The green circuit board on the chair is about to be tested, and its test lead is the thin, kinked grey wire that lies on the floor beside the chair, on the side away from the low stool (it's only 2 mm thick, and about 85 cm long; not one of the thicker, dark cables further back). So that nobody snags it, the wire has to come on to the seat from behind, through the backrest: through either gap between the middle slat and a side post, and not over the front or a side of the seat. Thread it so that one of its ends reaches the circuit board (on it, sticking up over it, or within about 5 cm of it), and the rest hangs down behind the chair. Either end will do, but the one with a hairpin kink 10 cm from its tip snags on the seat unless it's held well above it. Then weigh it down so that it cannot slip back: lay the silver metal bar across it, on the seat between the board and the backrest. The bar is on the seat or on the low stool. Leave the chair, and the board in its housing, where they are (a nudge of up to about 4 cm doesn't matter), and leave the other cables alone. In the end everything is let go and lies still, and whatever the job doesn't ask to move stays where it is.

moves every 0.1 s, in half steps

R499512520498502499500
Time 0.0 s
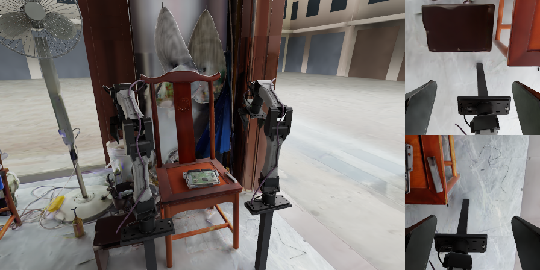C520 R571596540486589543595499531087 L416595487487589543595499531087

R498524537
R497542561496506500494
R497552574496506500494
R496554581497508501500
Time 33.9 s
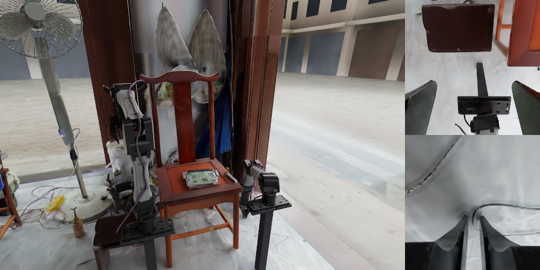C520 R579775572497599513596500529013 L416595487487589543595499531087

R494498495
R494498495
R494496495
R494496495
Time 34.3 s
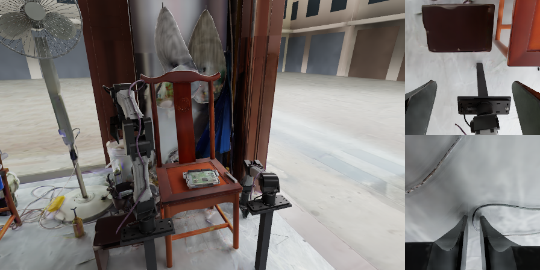C520 R578775572497599512596500529013 L416595487487589543595499531087

R494496495
R494498495
R494496495
R494498495
R497498496
R497498496
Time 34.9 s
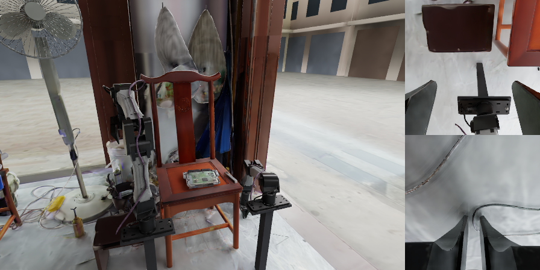C520 R578775572495599511596502528013 L416595487487589543595499531087

hold
R504498502
R505498504
R504498506
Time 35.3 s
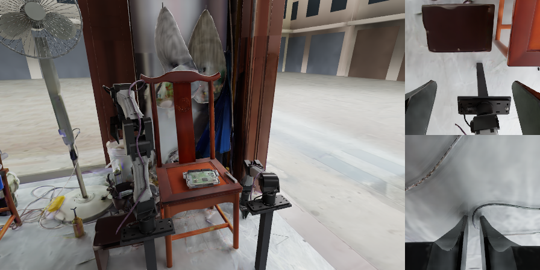C520 R577775571494599510596503528013 L416595487487589543595499531087

R504498506
R504498506
R504498506
R504498506
R505498504
R504498502
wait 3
R500502500
R496506500
R496506500
R496508500
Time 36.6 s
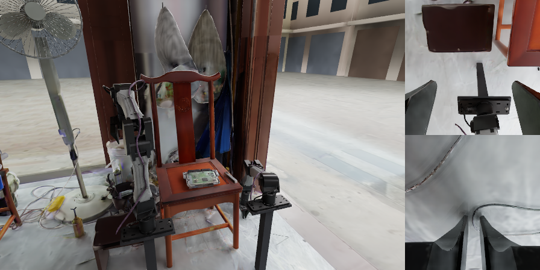C520 R577775571494599511596503528013 L416595487487589543595499531087

R496510500
R496510500
R496510500
R496510498
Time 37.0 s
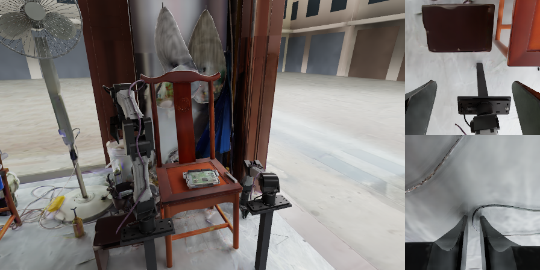C520 R577775571494599510596503528013 L416595487487589543595499531087

R496510498
R496510500
R496510500
R496510498
R497510496
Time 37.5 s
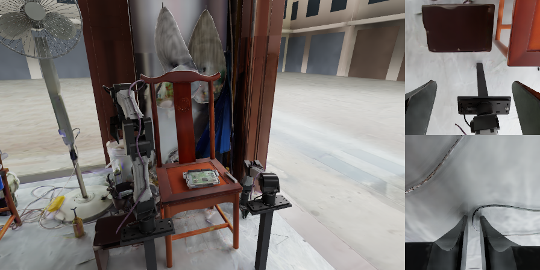C520 R577775571494599510596503528013 L416595487487589543595499531087

R497510496
R497510496502500501495
R497510496502498501495
R495510496502498501495
R494508495501498503495
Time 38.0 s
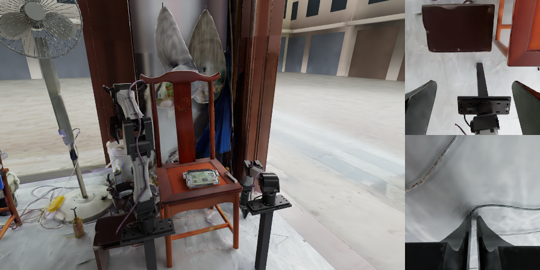C520 R578775572497599510596500527004 L416595487487589543595499531087

R492508494501498503495
R490508493
R488508492
R488508492
R488508492500498504507
R488508492
R488508492
R490508493
R488508492
R490508493
R490508493
R490508493
R490502493
R490494493
R493484492
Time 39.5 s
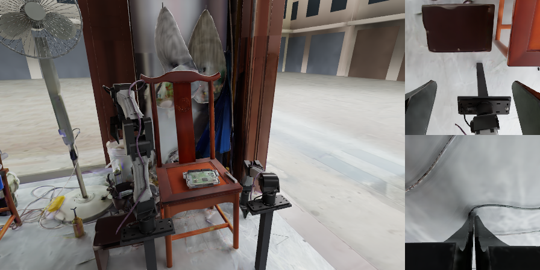C520 R578775572497599511596500527001 L416595487487589543595499531087

R496474489
R506476474500494504500
R517476457497488505500
R525476454500484504500
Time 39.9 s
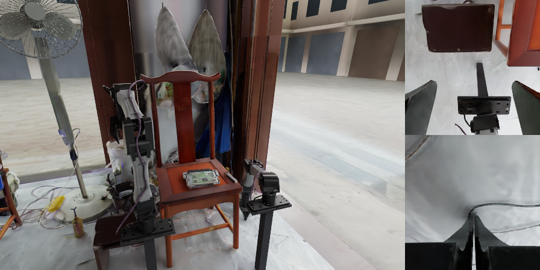C520 R578775567497599510596500528001 L416595487487589543595499531087

R500500500500500500500
R500500500
R498498530
R502496523509502500500
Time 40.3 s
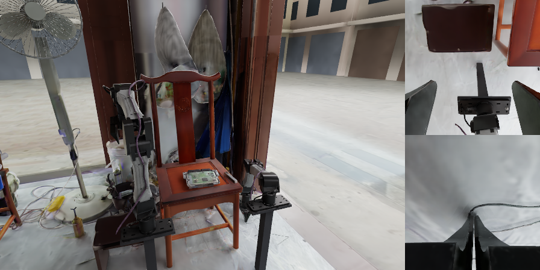C520 R579775563496600505596502529001 L416595487487589543595499531087

R502494523509502500500
R502494523509502500500
R502488523509502500500
R502482523509502500500
R502470523509502500500
R502458523509502500500
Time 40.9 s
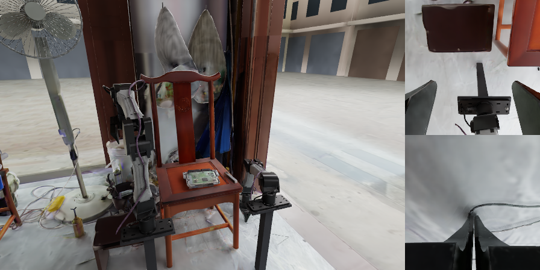C520 R579775563496600506596502529001 L416595487487589543595499531087

R502446523507502499500
R502432528506502501500
R504428538511502501500
R504426555520504501500
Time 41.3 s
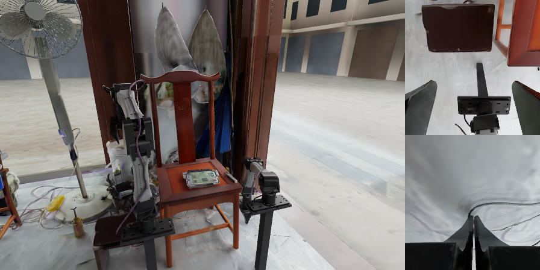C520 R579774557497600503596502529001 L416595487487589543595499531087

R508430557524504501500
R512436548524504501500
R522446533522502500500
R527452522518500500500
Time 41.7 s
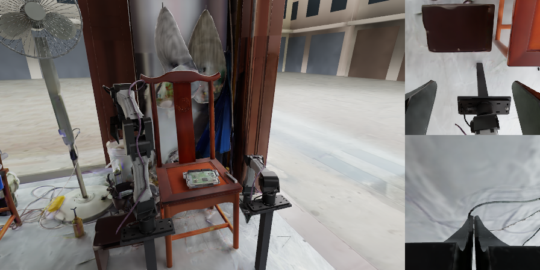C520 R579770553496600508596501529001 L416595487487589543595499531087

R536454518518498500500
R540456519518496500500
R540456519518494500500
R538456523520492501500
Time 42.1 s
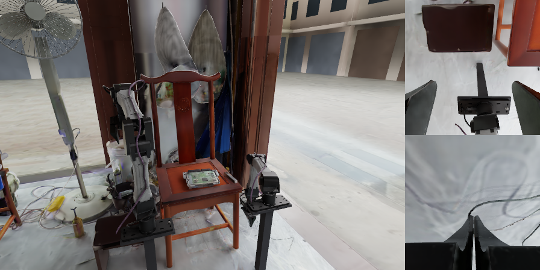C520 R584770544497600507596501529001 L416595487487589543595499531087

R536456522518492500500
R537458520517492502500
R537460520517492502500
R539462517517492502500
